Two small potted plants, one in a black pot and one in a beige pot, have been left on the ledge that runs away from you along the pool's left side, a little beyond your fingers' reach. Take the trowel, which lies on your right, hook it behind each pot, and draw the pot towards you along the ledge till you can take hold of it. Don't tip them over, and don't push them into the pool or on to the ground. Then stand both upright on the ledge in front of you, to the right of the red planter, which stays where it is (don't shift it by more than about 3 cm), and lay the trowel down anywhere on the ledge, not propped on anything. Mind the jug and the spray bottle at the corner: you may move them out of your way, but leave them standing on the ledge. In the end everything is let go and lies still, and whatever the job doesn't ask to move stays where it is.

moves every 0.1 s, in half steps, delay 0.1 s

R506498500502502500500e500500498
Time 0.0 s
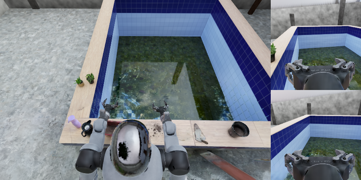C556 R547783414486529595599500515102e563775253 L443781418517527595598498483102e419774257

R522492499504508504500e500498492
R546486498508518508500e501494484
R572480493512526509500e501492476
R593480483515534513500e500488468
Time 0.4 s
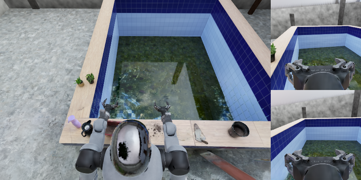C556 R553780414494523597600504505102e563774251 L443781418517527595598498483102e419774257

R621482470517544517500e502486462
R640490453517550521500e502484458
R657504432513556525500e502480456
R668520408511562527500e502478454
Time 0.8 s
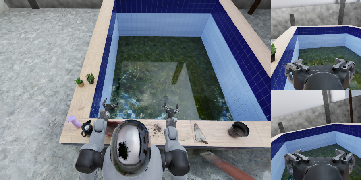C556 R580777407525512596594520473102e563772243 L443781418517527595598498483102e419774257

R668536382509566530500e504476452
R661556360506568534500e504474454
R646570341502570534500e502474456
R624580330500568534500e502474458
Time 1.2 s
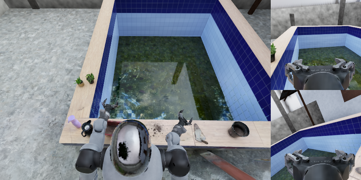C556 R615786380566518573562543434102e564767234 L443781418517527595598498483102e419774257

R596586327500564534500e502474460
R570584332497558530500e502474464
R545578348495550526500e502478468
R526564373495540522500e503480474
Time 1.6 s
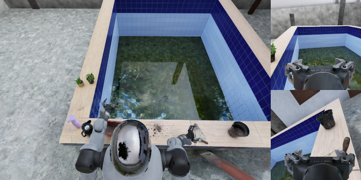C556 R634804345585538537514552416102e564762227 L443781418517527595598498483102e419774257

R513548405497530518500e501486482
R507526446498518510500e502492490
R503506480500506502500e502496496
R502498496
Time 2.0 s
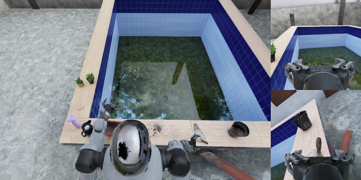C556 R636813328586548520492551414102e564760223 L443781418517527595598498483102e419774257

hold
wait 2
R508508506500500500486
R516518509500500500486
R531532515500500500464
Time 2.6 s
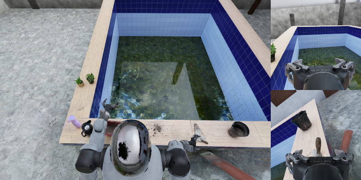C556 R637814328586548520492551414095e565760224 L443781418517527595598498483102e419774257

R541542518500500500471
R545542516498502498464
R545538514498502498478e499520530
R535526510500500500484e493516520
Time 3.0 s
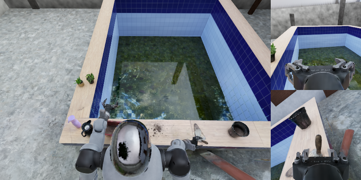C556 R644822332586547520492551414054e568763229 L443781418517527595598498483102e419774257

R526518503500502502493
R514510499500502500460
R506502500500500500460
R502500498500500500469
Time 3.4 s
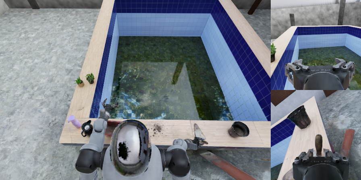C556 R649825333586548520492551414025e567765232 L443781418517527595598498483102e419774257

R502500500500500500482
R500500500500500500482
R500500500500500500482
R498488502498498498490
R496478506
R479456531497492488490
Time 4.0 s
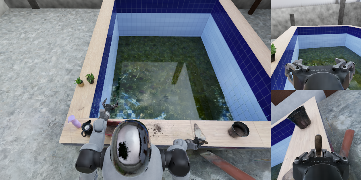C556 R648824333586548520492550414019e567764232 L443781418517527595598498483102e419774257

R464440552493486480490
R447440569491482476490
R442438577491480472490
R438444581491480474490
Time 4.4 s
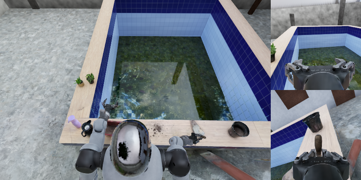C556 R642812343590534526509544411019e568766234 L443781418517527595598498483102e419774257

R438444579489480475490
R440444577489480473490
R440446575489480473490
R440446575489480475490e514512535
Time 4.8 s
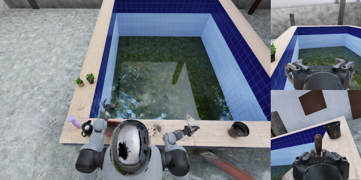C556 R630799359591518537530532410019e568769241 L443781418517527595598498483102e419774257

R440444575489480475490e516512537
R444440577489480473490
R444442575491480472490
R457456556493486478490
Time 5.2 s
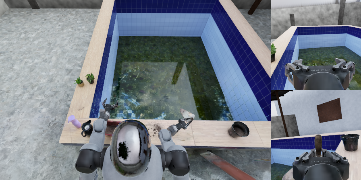C556 R618787374587503549548516414019e570772248 L443781418517527595598498483102e419774257

R470472538495490486490
R485486519498494494490
R494494506e494502500
R498496502e490502500
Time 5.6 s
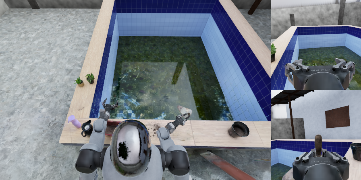C556 R613782381584498555555509417019e572772251 L443781418517527595598498483102e419774257

hold
hold
hold
hold
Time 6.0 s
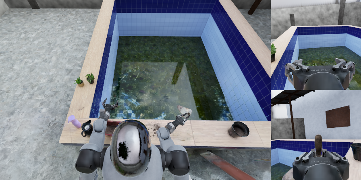C556 R613782381584498555555509417019e571773251 L443781418517527595598498483102e419775258

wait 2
R491488512498500494490 L516490505498504496500
R481478525497498486490 L531480511496508490500
R460462550495496476490 L561456521495514480493e470504549
R447452567490494468490 L581444526493518474493e467504570
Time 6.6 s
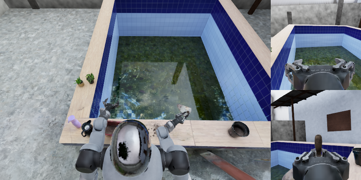C556 R610777384583492555556503417019e571774255 L448778420523528593597491479101e419775262

R440442579492492466490 L588436530491520476490
R442442577490494466490 L590436532491520474494
R442444577490494466490 L592436532491520472492e449486595
R440442577492492464490 L590444532491520474494e421472600
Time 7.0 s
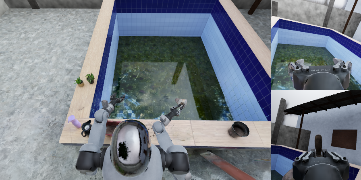C556 R599765399576476560557482420019e571776267 L467765425542528586589470466090e415776278

R440442579490492464490 L584446532491520478492
R442440579490492464490e505500564 L590446530489520475494
R442438577492492464490e507496564 L588444532489520475492e482472593
R442442577490494464490 L586448532489520475494e492470590
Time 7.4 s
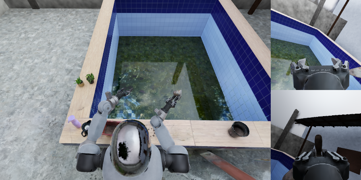C556 R586752415564461566554462425019e572776280 L486752431560524576575450457081e407771298

R440440577490494464490 L584446534491520474491
R442438577492492464490 L586448534491520474494
R442438577492492462490 L588446532489520475492e524470583
R444438577490494462490 L588448534489520475494e524464581
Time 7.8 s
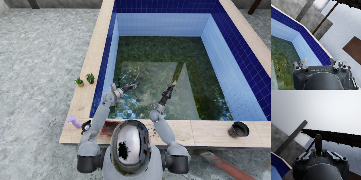C556 R573739431549451572545443431019e576773294 L505740437575515564556433451072e410766315

R444436575490494464490 L588446534489520473491
R442436575492494464490 L588450534487520473494
R442436575492492462490 L586450534487520475492e542458572
R443438573492492462490 L586450534489520475494e536450572
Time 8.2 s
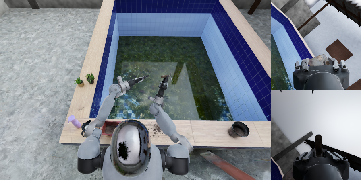C556 R561727447531446578531428438019e581767307 L524727443586503551532420450062e419760330

R463450554495496472490 L561466529491512482494
R474466537497498482490e497486528 L543484522493508488500
R487488519500498490490e490500508 L519494511496504494500e499478520
R500498506 L504502504e486486511
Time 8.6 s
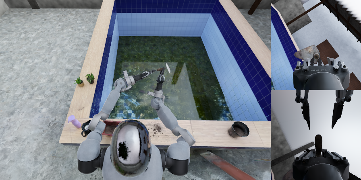C556 R553718456519444581519421441019e584762316 L536719447590494542517414452056e425753340

R504502502 L496504504
hold
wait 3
L514500507500500500495
L529500515500500500495
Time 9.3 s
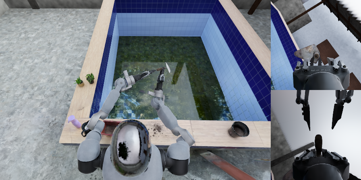C556 R553718457518444581519421441019e583762316 L536719448590495543517414452055e423751342

L535500514500500500490e503472526
L529502517500500500492e493466526
L523506515500500502495
L519504513
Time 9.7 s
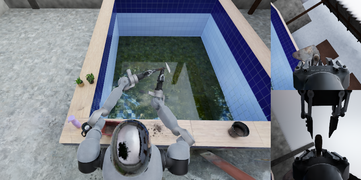C556 R553718457518444581519421441019e583762316 L542719451590494543517414452046e424746346

L514500505e489476517
L510500506500500500495e479470519
L508504508500500502495
L512504505
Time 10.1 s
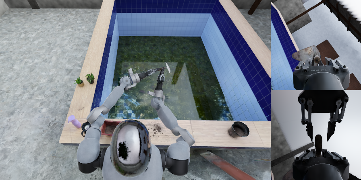C556 R553718457518444581519421441019e583762316 L545719453590495543517414453042e424742349

L512500505
L514498507e489468519
L508498506e481464519
L500504502502500502460
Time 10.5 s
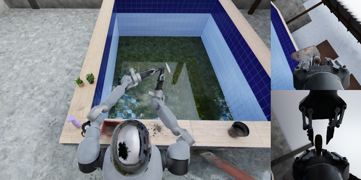C556 R553718457518444581519421441019e583762316 L548719454590494543517413453041e424739351

L498504500500500500460
L498502500500500500472
L500500498500502500479
L500498498500502500479
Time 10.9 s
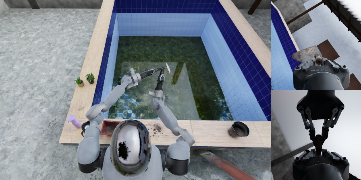C556 R553717457518444581519422441019e583762316 L548719454590495543517414453022e423737352

L500498498500500500479
hold
hold
hold
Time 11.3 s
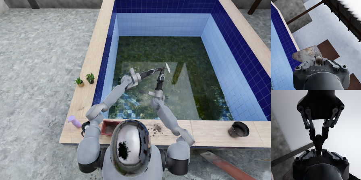C556 R553717457518444581519422441019e583762316 L548720454590495543518414453022e423737352

hold
R500502502498500502527
R500502500498500500527
R500498498500500500522
R496496498502500500507
R496498498
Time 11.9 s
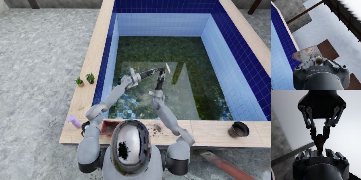C556 R553718457519445581519421442044e583762316 L548720454590495542517414453022e422737352

hold
hold
R497508488500500500506
R495516476500500500506
R492530456500500500512
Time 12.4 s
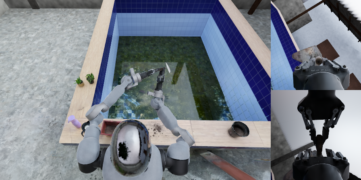C556 R553719456519444581520421441048e583763315 L548720454590495542517414453022e422737352

R491538444500500500509e491530444
R492538450498500500506e485532445
R507534448
R515526439502502502500
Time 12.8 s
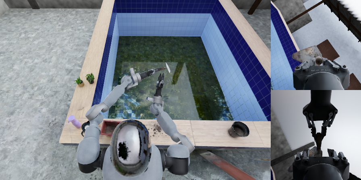C556 R551725446519444581519421442058e582767305 L548720454590495543517414453022e422737352

R514518457
R531494478e498510464
R555468481504504502500e502508468
R561468483504506504500
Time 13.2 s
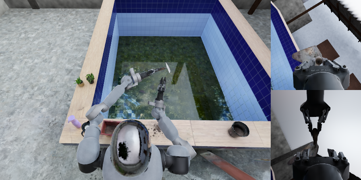C556 R556726438519444580519422440058e584769297 L548719454590495543517414453022e422737352

R567460485504504502500
R583446484506506502500
R593438481508508504500e519494479
R591438484506506504500e513498477
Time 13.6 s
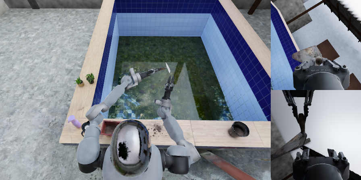C556 R571717435524441577518424437058e589768293 L548719454590495543517414453022e422737352

R595442481506506504500
R595438481508508502500
R591440484506508502500
R591440484506506502500
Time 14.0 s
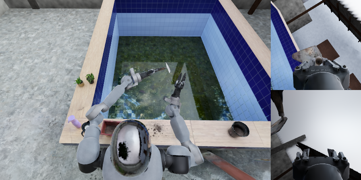C556 R590706432529439573517428433058e594766290 L548719454590495543517414453022e422737352

R591438482508506502500
R593440481506506502500e518488495
R591440482506506502500e516488497
R591440480508508504500
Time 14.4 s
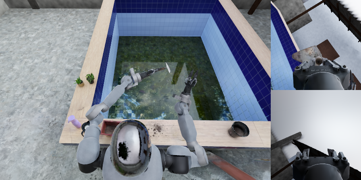C556 R609694429532436570516431429058e599762288 L548719454590495543517414453022e422737352

R567456487504506502500
R548468492502504502500
R524486497
R510494500
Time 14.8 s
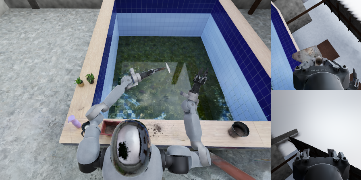C556 R621685426536435567514433427058e602760288 L548719454590495543517414453022e422737352

hold
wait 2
L492510510500496502490e500502500
L468538542502486510490e498506496
L432578581501472520490e496514490
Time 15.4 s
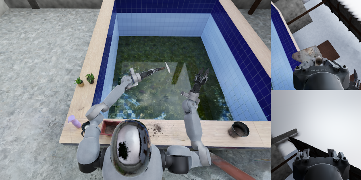C556 R622685426536435566514433427058e602760289 L547721456589496545520414453022e422737352

L387616616499458528490e493522484
L344640634500448534490e489528479
L302658636498440538490e487530477
L268668623496436542490e487532473
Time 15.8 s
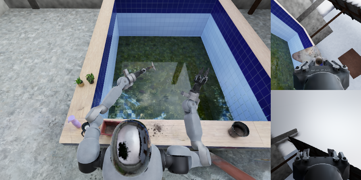C556 R622685426536435566514433427058e602760289 L521744480569513571552423463022e421742349

L240668599494436544490e487532471
L227658567494436544490e487532471
L223642537494438544490e487530471
L242624508494446540490e489528473
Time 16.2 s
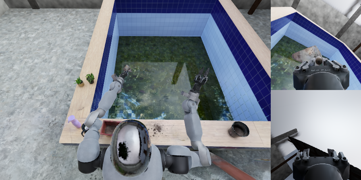C556 R622685426536435566514433427058e602760289 L467776499521530593584446499022e419748343

L271598487494452536490e489524475
L310578473493460530490e491518478
L363552473497472524490e493514482
L419530480499484514490e495508488
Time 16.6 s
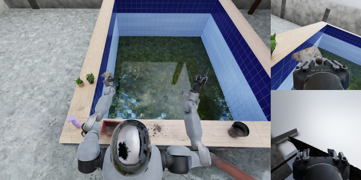C556 R622685426536435566514433427058e602760289 L423795497482534592590468529022e417752339

L468514492498494506490e496504494
L492502498
hold
hold
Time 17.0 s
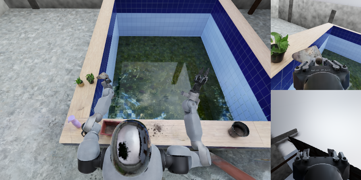C556 R622685426536435566514433427058e602760289 L416797495476534591590472534022e417753338

hold
L490502502
L482506505
L462512508
L450516508500496500490
L440516509
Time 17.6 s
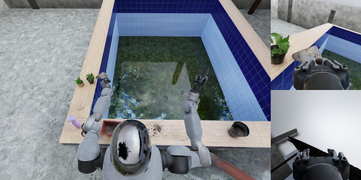C556 R622685426536435566514433427058e602760289 L412799497476533591590472533022e416752339

L442514511
L442510507
L442510501
L459504490496490498490
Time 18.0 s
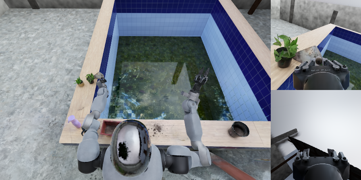C556 R622685426536435566514433427058e602760289 L401801499475533591590472534022e415749342

L471494483494482496490
L489482488492476492490
L492480492489470488490
L496476494491468486490
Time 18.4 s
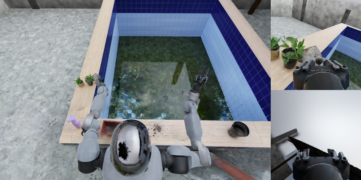C556 R622685426536435566514433427058e602760289 L394800496463540584582472550022e416748342

L491478488493468488490
L487488471495476488490
L486490459497484486490e473520477
L488492451500492490490e456532458
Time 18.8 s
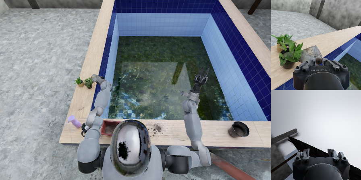C556 R622685426536435566514433427058e602760289 L392795491451547573567467566022e420747345

L496486450
L507494448
L507494448
L507496448
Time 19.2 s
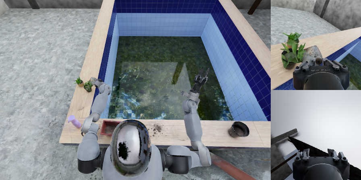C556 R622685426536435566514433427058e602760289 L390795480450549572565466568022e412754335

L507496448
L505498446
L505496446
L505498444
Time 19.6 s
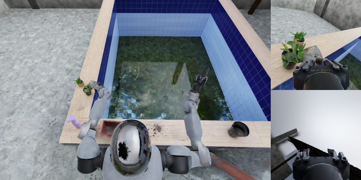C556 R622685426536435566514433427058e602760289 L391794469450549572565465568022e407759325

L505498446
L503498446
L503498446
L504498458
